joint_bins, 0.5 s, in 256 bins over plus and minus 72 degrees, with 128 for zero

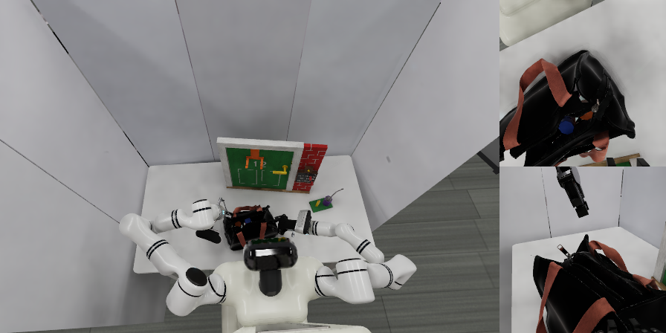R joints 3 84 -124 -103 -79 -36 110, 284 -50 176, 30 81 -50, 94 -35 0, 18. L joints -52 -67 115 126 107 90 -57, 316 149 262, 31 -15 -94, 42 91 0, 26. Camera -85 50 1371, 49 -1 -87, -6 -100 -2

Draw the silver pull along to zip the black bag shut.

127 130 130 128 126 126 129 0 126 126 131 129 129 131 120 111
